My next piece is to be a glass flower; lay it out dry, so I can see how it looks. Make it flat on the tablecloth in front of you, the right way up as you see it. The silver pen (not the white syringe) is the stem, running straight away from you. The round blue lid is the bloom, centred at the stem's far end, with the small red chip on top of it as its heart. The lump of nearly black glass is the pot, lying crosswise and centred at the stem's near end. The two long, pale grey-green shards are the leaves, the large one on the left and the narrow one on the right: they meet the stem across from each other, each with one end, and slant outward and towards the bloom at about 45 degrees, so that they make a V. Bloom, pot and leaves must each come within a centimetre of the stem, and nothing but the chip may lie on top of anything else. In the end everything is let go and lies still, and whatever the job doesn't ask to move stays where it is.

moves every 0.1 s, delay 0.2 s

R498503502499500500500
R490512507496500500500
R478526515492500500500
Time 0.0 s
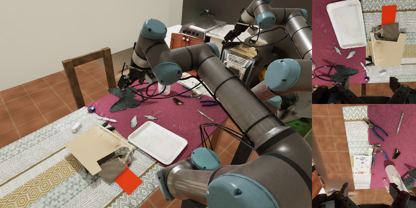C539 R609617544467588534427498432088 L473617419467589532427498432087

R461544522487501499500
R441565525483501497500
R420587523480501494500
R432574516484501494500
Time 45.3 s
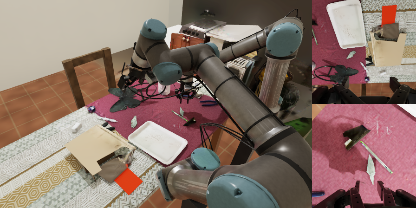C539 R549698502500600500400500498054 L473617419467589532427498432087

R527442541500475500500
R530436545500472500500
R532430549500469500500
R526445538500476500500
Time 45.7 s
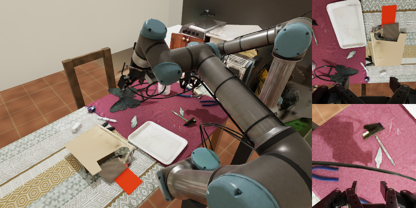C539 R555684512500600500403500477054 L473617419467589532427498432087

R526444540500475500500
R527442541500474500500
R530436546500472501500
R533430549500470501500
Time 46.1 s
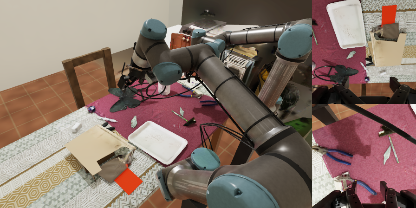C539 R561670522500600500410500456054 L473617419467589532427498432087

R526445538500476501500
R527443539500475500500
R527442540500474500500
R521454532500480500500
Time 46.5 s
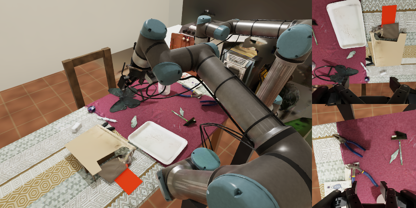C539 R568655533500600500422500437054 L473617419467589532427498432087

R516466523501486500500
R510480513501492500500
R505490507500496500500
R503495503
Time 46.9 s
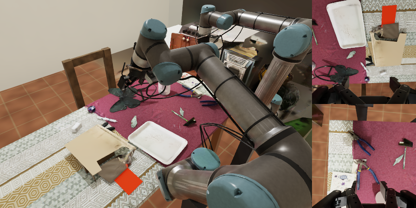C539 R573644540500600500433500425054 L473617419467589532427498432087

R501497502
hold
hold
hold
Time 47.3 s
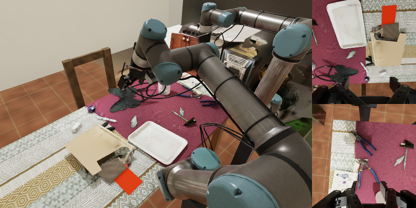C539 R574643541500600500435500424054 L473617419467589532427498432087

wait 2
R497503504500499500500
R488510517500497500500
R474520536501494500500
R457534558501489500500
R442552577501486500500
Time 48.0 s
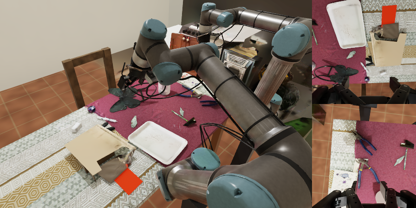C539 R572644544500600499436500423054 L473617419467589532427498432087

R430571592500482500500
R443561575500486500500
R439576579500484500500
R437591580500483500500
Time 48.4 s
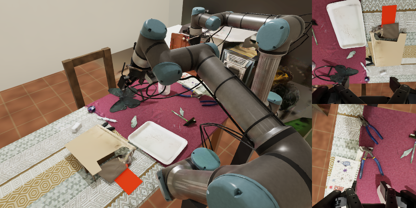C539 R558657562500600500445500416054 L473617419467589532427498432087

R450575563500486500500
R447589564500485500500
R448597561500485500500
R449604558500485501500
